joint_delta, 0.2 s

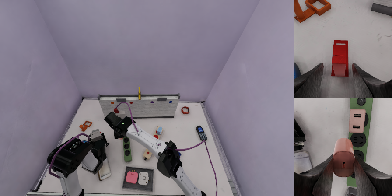R joints 55 138 136 -61 16 37, 340 128 128, 48 20 -86, 25 -96 -9, 29. L joints -20 111 18 74 -45 -12, 358 301 31, 86 44 -25, 46 -89 0, 46. Camera -46 -24 880, 69 -1 -72, 1 -100 3

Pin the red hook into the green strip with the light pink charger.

R500500500500500500471 L500500502501511504501
